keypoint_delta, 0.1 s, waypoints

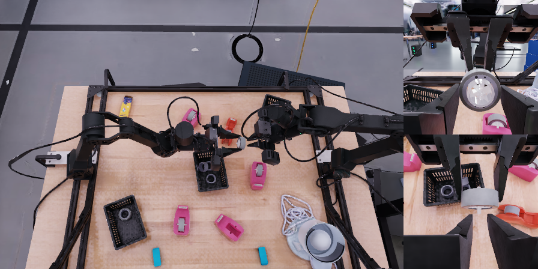R 184 872 353, -64 76 0, -1 -1 100, 13. L 142 882 354, 100 0 0, 0 0 -100, 42. Camera 1060, 2 92 40, 100 -3 0

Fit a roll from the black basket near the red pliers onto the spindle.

R505491501501502494501502503 L500499501500500541499500458
